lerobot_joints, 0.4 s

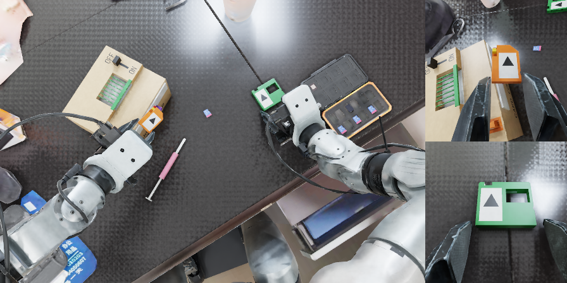R joints -45 -68 104 7 90 -35 -12, 305 -238 11, 80 16 -58, 20 -98 0, 63. L joints -81 68 -93 -26 -60 13 11, 316 17 134, 56 -66 -51, -83 -41 -38, 25. Camera 142 -47 720, 19 -6 -98, -35 -94 -1
{"right_j1.pos": -44.9, "right_j2.pos": -68.4, "right_j3.pos": 103.5, "right_j4.pos": 6.8, "right_j5.pos": 89.8, "right_j6.pos": -34.7, "right_j7.pos": -11.9, "right_grip.pos": 76, "left_j1.pos": -80.9, "left_j2.pos": 68.1, "left_j3.pos": -93.2, "left_j4.pos": -25.6, "left_j5.pos": -60.2, "left_j6.pos": 13.1, "left_j7.pos": 10.7, "left_grip.pos": 30}

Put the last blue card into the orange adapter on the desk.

{"right_j1.pos": -52.4, "right_j2.pos": -73.1, "right_j3.pos": 103.5, "right_j4.pos": -8.2, "right_j5.pos": 87.4, "right_j6.pos": -28.7, "right_j7.pos": -23.0, "right_grip.pos": 26, "left_j1.pos": -80.9, "left_j2.pos": 68.1, "left_j3.pos": -93.2, "left_j4.pos": -25.6, "left_j5.pos": -60.2, "left_j6.pos": 13.1, "left_j7.pos": 10.7, "left_grip.pos": 0}
